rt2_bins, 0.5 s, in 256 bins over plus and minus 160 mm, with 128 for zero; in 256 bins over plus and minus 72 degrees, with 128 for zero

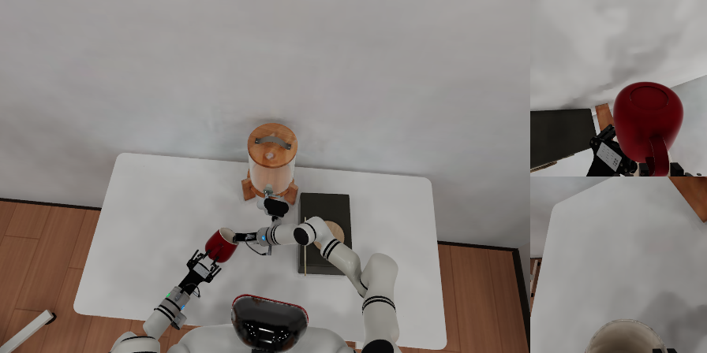R 384 92 86, 15 65 -75, 9 -76 -64, 8. L 308 165 148, 83 -52 -22, 56 79 25, 27. Camera -12 -7 1361, 44 1 -90, 1 -100 0

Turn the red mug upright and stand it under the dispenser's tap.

0 128 128 128 128 128 128 255 108 141 133 128 128 128 136
